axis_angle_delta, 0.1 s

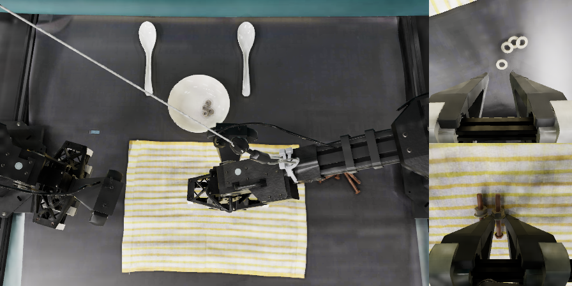R -58 -13 17, 0 0 -100, -3 -100 0, 10. L -52 285 35, -1 -1 -100, -96 26 0, 24. Camera -162 6 797, 27 1 -96, 2 -100 -1

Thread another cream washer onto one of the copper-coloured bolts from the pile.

right position: 0.4 0.0 3.9; rotation: 0.92 0.06 -0.39 2.0; gripper: 1.0
left position: 0.0 0.0 0.0; gripper: 2.5
